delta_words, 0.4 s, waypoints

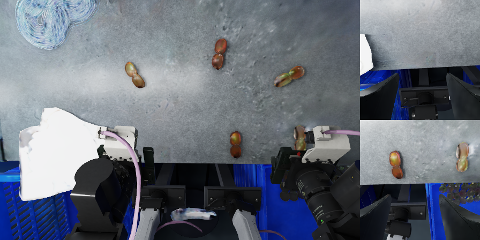R 233 492 -181, 1 93 38, 100 -1 -1, 67. L -144 489 -181, 3 91 41, 100 -2 -3, 67. Camera 761, -7 98 -17, 100 7 0

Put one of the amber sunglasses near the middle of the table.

R right 102 down 119 near 11 tipnear 15 ccw 6 close 1 L right 133 down 77 near 21 tipnear 4 ccw 4 tipleft 1
